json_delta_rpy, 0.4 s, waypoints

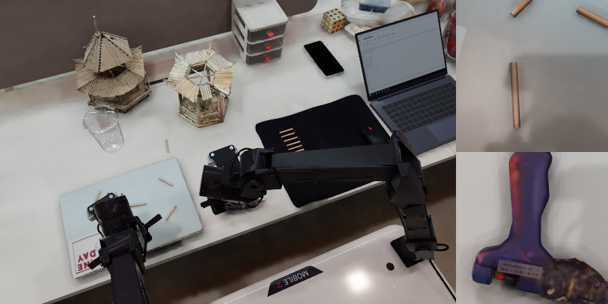R 264 64 98, 40 0 -92, 2 -100 1, 61. L 257 326 86, 46 13 -88, 28 -96 0, 22. Camera -69 208 872, 49 -20 -85, -37 -93 0

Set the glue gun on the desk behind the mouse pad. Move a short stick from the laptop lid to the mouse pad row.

{"right": {"position": {"x": 2.7, "y": -1.9, "z": 0.1}, "rotation": {"roll": -0.3, "pitch": -0.9, "yaw": -2.5}, "grip": 0.71}, "left": {"position": {"x": 0.1, "y": 1.7, "z": -0.8}, "rotation": {"roll": 0.3, "pitch": -0.1, "yaw": 0.5}, "grip": 0.26}}
